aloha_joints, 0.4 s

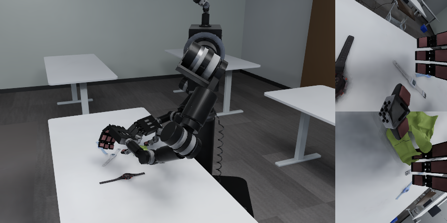R joints 117 -103 -159 -41 -154 25 144, 429 74 42, -6 71 -70, 98 17 8, 59, tips -26 91 160, -23 150 176, -28 175 155, -26 193 127. L joints 60 55 158 71 151 -38 7, 514 295 107, -4 -81 -59, -99 9 -6, 67, tips -25 -97 159, -19 -166 176, -25 -189 153, -23 -207 124. Torso joints 11. Base. Camera 43 1869 930, 11 -93 -34, -99 -12 0
[1.043, 0.960, 2.753, 1.238, 2.629, -0.664, 0.129, 0.55, -0.025, -0.097, 0.159, -0.019, -0.166, 0.176, -0.025, -0.189, 0.153, -0.023, -0.207, 0.124, 2.038, -1.806, -2.774, -0.719, -2.689, 0.443, 2.518, 0.51, -0.026, 0.091, 0.160, -0.023, 0.150, 0.176, -0.028, 0.175, 0.155, -0.026, 0.193, 0.127, 0.011, 0.000, 0.000, 0.000]

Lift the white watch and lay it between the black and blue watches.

[1.043, 0.960, 2.753, 1.238, 2.629, -0.664, 0.129, 0.54, -0.026, -0.097, 0.159, -0.019, -0.165, 0.176, -0.025, -0.189, 0.153, -0.023, -0.207, 0.124, 1.928, -1.713, -2.674, -1.092, -2.634, 0.206, 2.330, 0.56, -0.027, 0.091, 0.161, -0.018, 0.159, 0.184, -0.023, 0.183, 0.161, -0.020, 0.202, 0.133, 0.011, 0.000, 0.000, 0.000]
